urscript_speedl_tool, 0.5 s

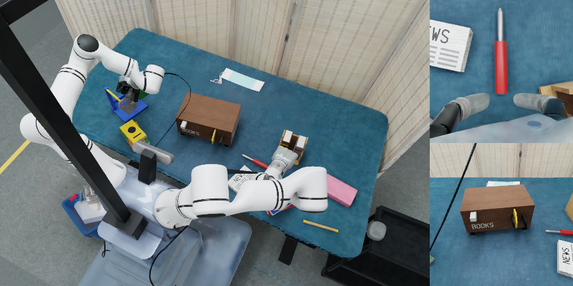R 237 1103 582, -29 94 18, 53 0 85, 28, tips -2 94 122, -15 119 150, -15 87 76, -34 79 72, -51 80 66. L -331 1004 804, -7 94 -35, -39 29 87, 8, tips 0 96 115, 21 110 145, 21 87 84, 37 78 73, 54 80 67. Camera 1155, 1 85 53, 100 -1 0

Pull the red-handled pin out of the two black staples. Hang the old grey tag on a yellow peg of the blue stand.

speedl(in_tool([0.000, 0.000, 0.000, 0.00, 0.00, 0.00]), a=5) # right
rq_move(169) # right
set_thumb([0.000, 0.000, 0.000]) # right
set_index([0.000, 0.000, 0.000]) # right
set_middle([0.000, 0.000, 0.000]) # right
set_ring([0.000, 0.000, 0.000]) # right
set_little([0.000, 0.000, 0.000]) # right
speedl(in_tool([0.001, 0.005, 0.011, 0.02, -0.02, -0.05]), a=5) # left
rq_move(255) # left
set_thumb([0.000, 0.000, 0.000]) # left
set_index([0.000, 0.000, 0.000]) # left
set_middle([0.000, 0.000, 0.000]) # left
set_ring([0.000, 0.000, 0.000]) # left
set_little([0.000, 0.000, 0.000]) # left
